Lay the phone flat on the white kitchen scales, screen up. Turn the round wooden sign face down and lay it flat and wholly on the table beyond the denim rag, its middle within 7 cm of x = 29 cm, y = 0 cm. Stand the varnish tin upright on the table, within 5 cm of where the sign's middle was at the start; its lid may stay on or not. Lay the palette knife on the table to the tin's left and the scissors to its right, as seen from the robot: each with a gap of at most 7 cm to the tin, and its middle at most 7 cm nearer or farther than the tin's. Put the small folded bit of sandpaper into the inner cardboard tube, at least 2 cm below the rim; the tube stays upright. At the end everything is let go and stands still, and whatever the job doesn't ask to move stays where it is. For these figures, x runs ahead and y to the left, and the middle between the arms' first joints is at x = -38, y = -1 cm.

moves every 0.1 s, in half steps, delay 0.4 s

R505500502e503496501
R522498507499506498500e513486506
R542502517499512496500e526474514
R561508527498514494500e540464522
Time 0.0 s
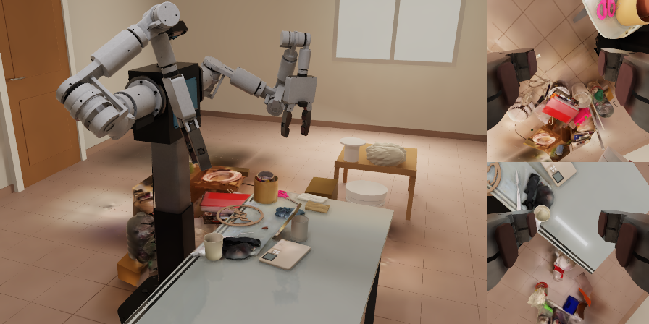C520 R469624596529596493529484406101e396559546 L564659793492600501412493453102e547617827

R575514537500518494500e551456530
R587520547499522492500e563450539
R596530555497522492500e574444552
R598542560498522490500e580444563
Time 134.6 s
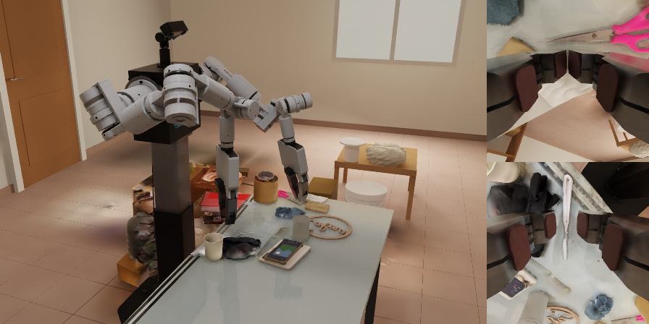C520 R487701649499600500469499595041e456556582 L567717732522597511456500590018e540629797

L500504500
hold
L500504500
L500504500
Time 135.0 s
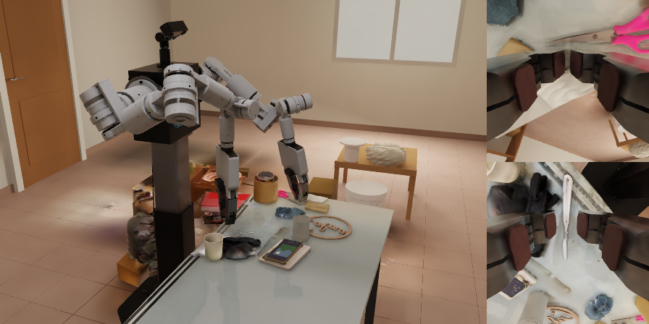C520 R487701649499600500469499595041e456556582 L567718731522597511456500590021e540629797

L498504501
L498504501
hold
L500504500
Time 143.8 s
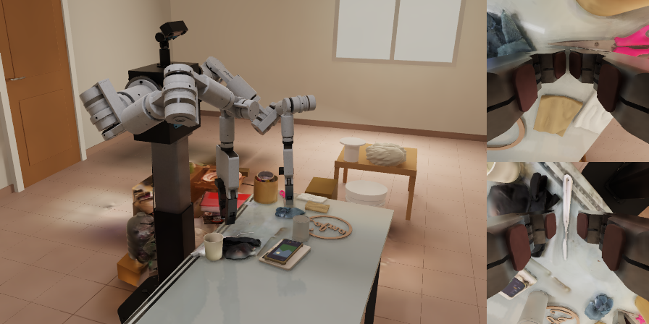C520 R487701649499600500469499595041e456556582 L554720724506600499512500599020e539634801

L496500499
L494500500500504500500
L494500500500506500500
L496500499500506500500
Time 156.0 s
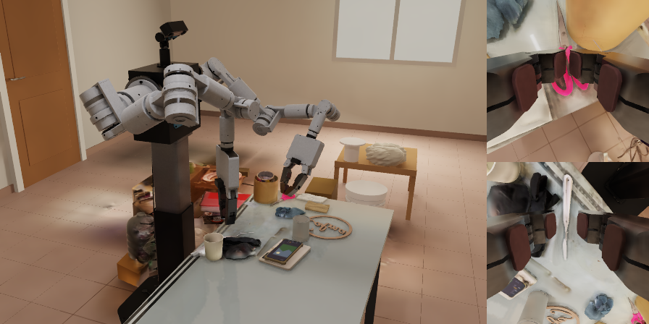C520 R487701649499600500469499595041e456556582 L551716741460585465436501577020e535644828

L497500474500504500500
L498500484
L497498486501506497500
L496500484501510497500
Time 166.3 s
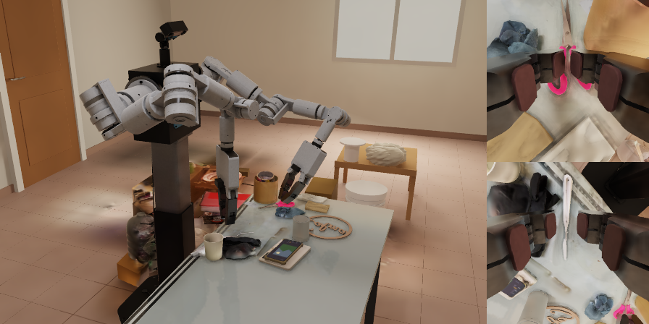C520 R487701649499600500469499595041e456556582 L546716724450585482467501594021e542623798

L499500496
L499502496501502497500
L497502497
L497500497500502500500
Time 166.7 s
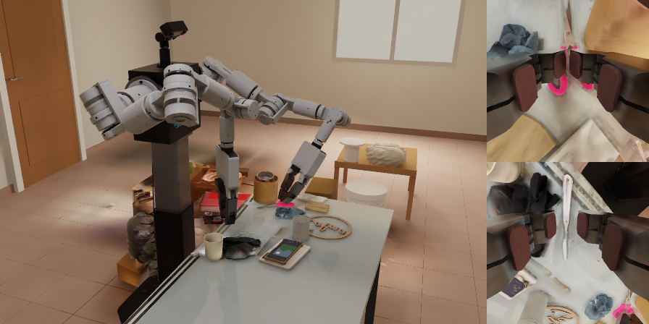C520 R487701649499600500469499595041e456556582 L546716723450585483469501595020e542622796

L497500497
L499500496500504500500
L499502496
L497500497
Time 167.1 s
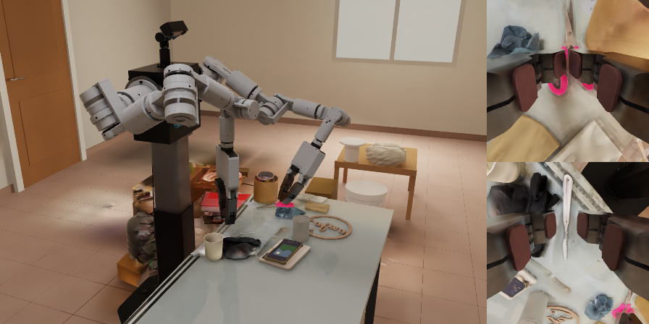C520 R487701649499600500469499595041e456556582 L545716722450585484470501595020e542622795

L497500497499502498500
L497500497499504498500
L497502497e497494486
L496500495500502500500
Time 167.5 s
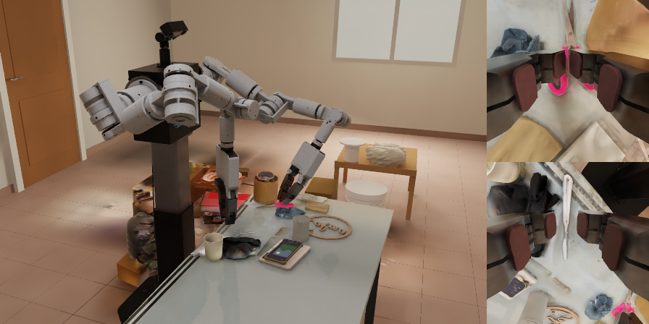C520 R487701649499600500469499595041e456556582 L545716722450585485472501596020e542620793

L496500495500504500500
L497502497
L497500497
L497500497502502499500
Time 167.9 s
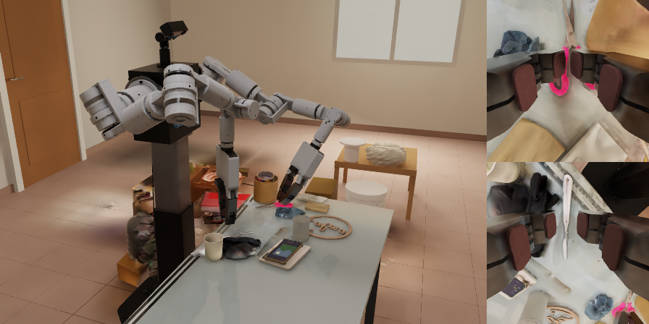C520 R487701649499600500469499595041e456556582 L544717721450586486474501597021e541621792

L497500497e500490489
L499500496500502500500
L497502497
L497500497500504500500
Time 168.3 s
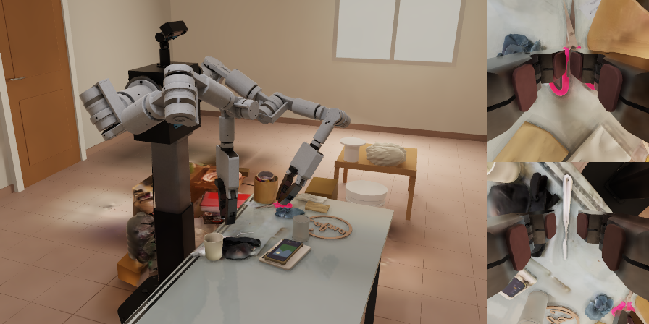C520 R487701649499600500469499595041e456556582 L543717720450586487476501597021e541620791

L497502497
L499500496e499502496
L497500497499502498500
L496500495
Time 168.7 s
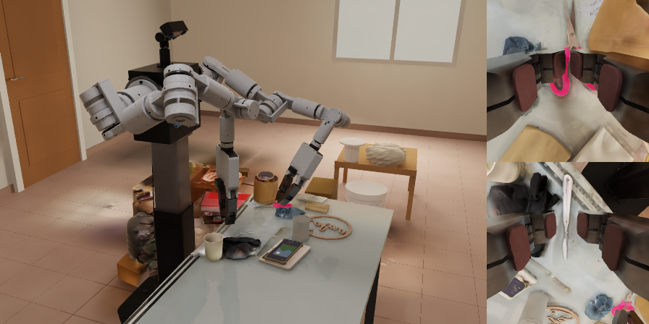C520 R487701649499600500469499595041e456556582 L542717720450586488477501597021e541618789

L495502498500502500500
L497500497500504500500e501488491
L497500497
hold
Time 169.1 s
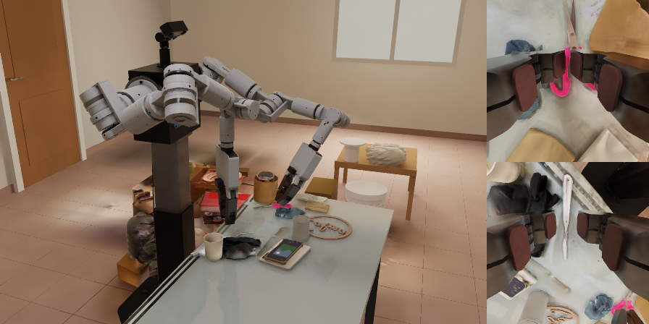C520 R487701649499600500469499595041e456556582 L542716719450586489479501598021e541618788

L497502497502502499500
L497502497
L497500497500502500500
L495500498
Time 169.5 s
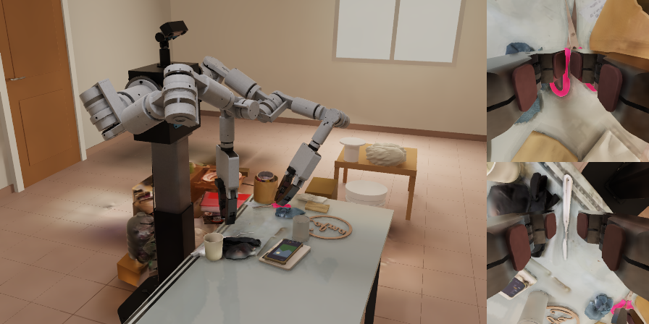C520 R487701649499600500469499595041e456556582 L541717718450586489481501598021e540617787

L495500498500502500500
L497500497500504500500
L497500497
L497500497e501502502
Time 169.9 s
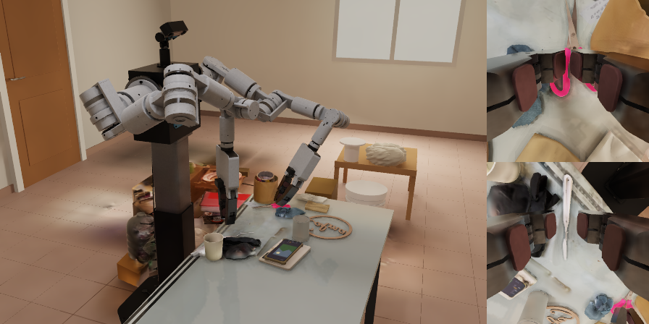C520 R487701649499600500469499595041e456556582 L540717718450586491482501598021e540616785

L497500497499502498500
L497502499
L497502499500502500500
L497500499e499490492
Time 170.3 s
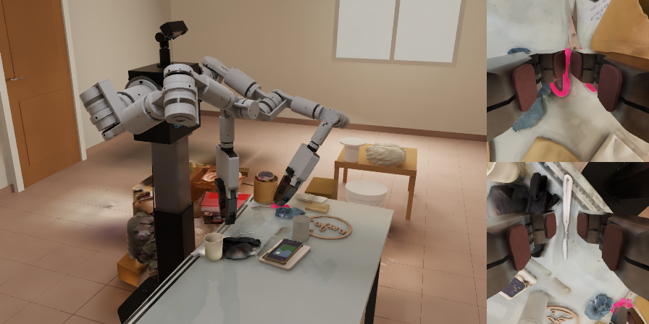C520 R487701649499600500469499595041e456556582 L539716717450586492484500599021e540615784

L495500498500502500500
L497502499
L497500497500502500500
L495500498
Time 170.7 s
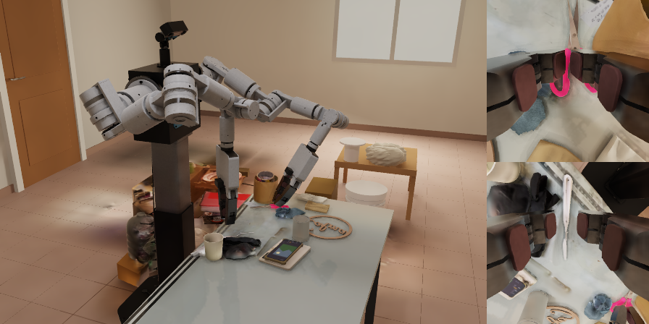C520 R487701649499600500469499595041e456556582 L538716716450586492486501599021e540616784

L495502498502502499500
L497502499
L497500497500502500500
L497500497
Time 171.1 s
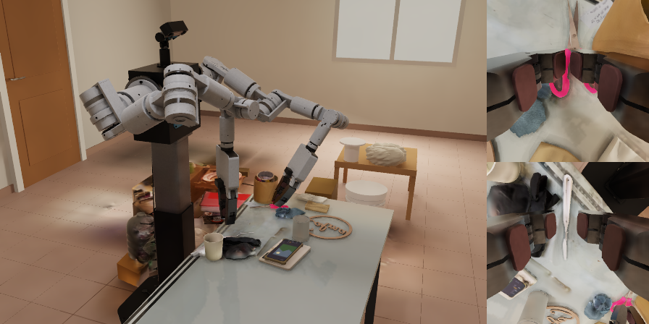C520 R487701649499600500469499595041e456556582 L538716716450586493487501599021e540615783

L497500497500502500500
L497500499
L496500499499502498500e501506504
L496502499
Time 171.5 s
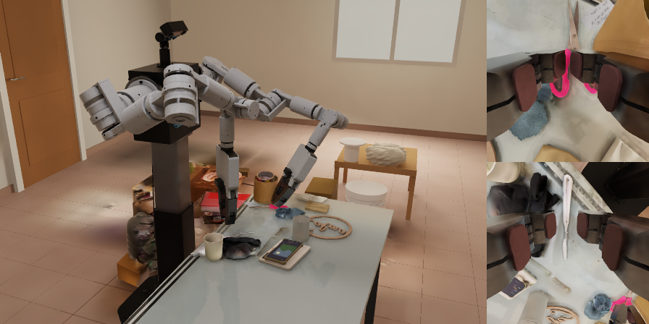C520 R487701649499600500469499595041e456556582 L537716715450586494488500599021e539614782

L496504499
L497502497e497498492
L497502497e497494491
L497500497
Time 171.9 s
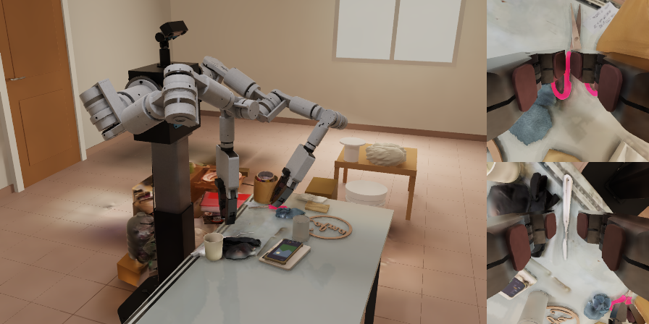C520 R487701649499600500469499595041e456556582 L535716714451587494490501599021e539615782

L496500499500502500500e497496492
L495500498
L497502497
L497502499
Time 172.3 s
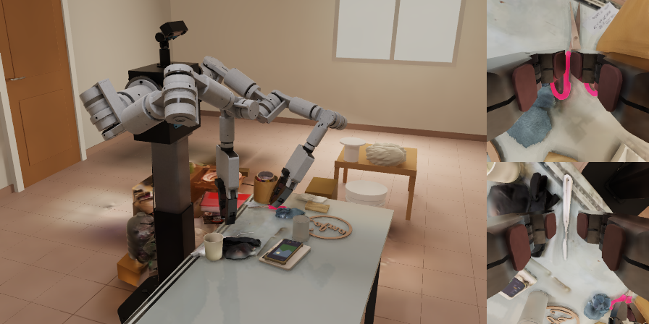C520 R487701649499600500469499595041e456556582 L535716714450587494490501600021e539616782

L496500499
L495500498
L497502497e497496492
L497502497
L497500499
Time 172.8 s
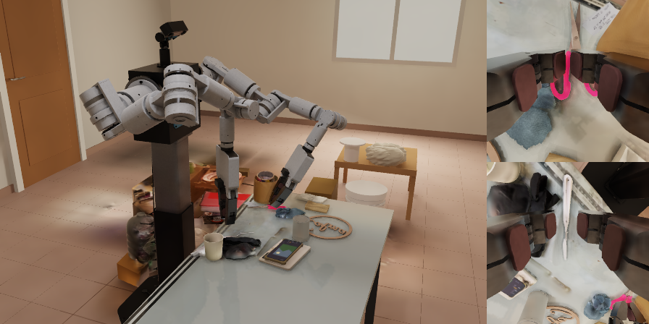C520 R487701649499600500469499595041e456556582 L534716714451587495491501600021e539616782

L496500499
L495502498
L497502497e497496492
L497500497
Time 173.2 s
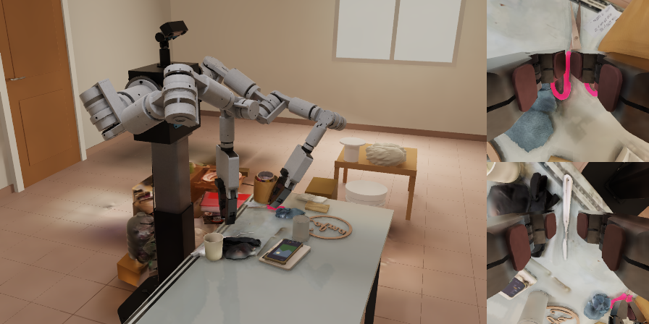C520 R487701649499600500469499595041e456556582 L533716713451587495491501600021e539616782

L496500499
L496502499
L497502497e498496494
L497500497e497496492
